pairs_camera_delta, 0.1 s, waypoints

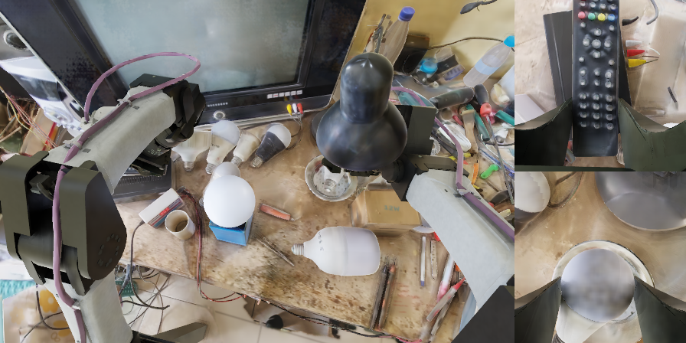R 194 -26 627, -31 -27 91, 94 4 33, 67. L -262 -17 609, -76 29 58, 0 -89 45, 44. Camera 628, 0 -45 -89

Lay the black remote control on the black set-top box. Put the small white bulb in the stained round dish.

R: position x=-5 y=+1 z=+3 rotation rx=+0.0 ry=-1.5 rz=-0.1 grip=-11 | L: position x=+0 y=+0 z=+0 rotation rx=-0.3 ry=-0.2 rz=+0.0 grip=-10
